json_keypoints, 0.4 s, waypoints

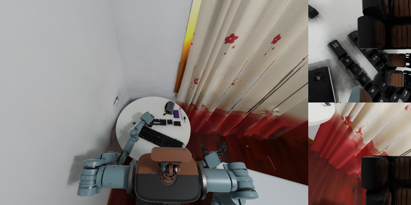R 276 -411 142, 78 1 -62, -4 100 -2, 144, tips -79 -43 124, -125 -203 92, -100 -217 87, -14 -82 62, 6 -92 53. L 571 123 27, 2 27 -96, 98 -21 -4, 38, tips -73 77 105, -75 122 111, -54 139 112, -12 82 61, 8 92 54. Camera -103 67 1176, 64 1 -77, 3 -100 1
{"right": {"points": [182.4, -412.3, 216.4, 279.3, -492.7, 143.7, 273.4, -328.6, 139.7], "thumb": [-78.6, -42.5, 123.7], "index": [-125.1, -203.4, 92.2], "middle": [-100.4, -216.9, 86.6], "ring": [-14.2, -81.8, 61.7], "little": [5.5, -91.8, 52.7]}, "left": {"points": [568.2, 90.4, 142.0, 599.6, 117.0, 25.6, 542.7, 129.4, 27.7], "thumb": [-72.7, 77.1, 105.3], "index": [-74.9, 121.9, 110.9], "middle": [-54.4, 139.3, 111.7], "ring": [-12.1, 82.3, 60.9], "little": [8.3, 92.1, 54.2]}}

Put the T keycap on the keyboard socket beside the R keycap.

{"right": {"points": [182.4, -412.3, 216.4, 279.4, -492.9, 143.7, 273.4, -328.4, 139.8], "thumb": [-78.6, -42.7, 123.6], "index": [-125.5, -204.1, 91.5], "middle": [-100.7, -217.4, 86.0]}, "left": {"points": [570.1, 103.0, 141.1, 601.9, 130.2, 24.8, 544.0, 143.1, 27.2], "thumb": [-72.7, 77.0, 105.4], "index": [-75.0, 122.1, 111.0], "little": [8.3, 91.6, 52.8]}}
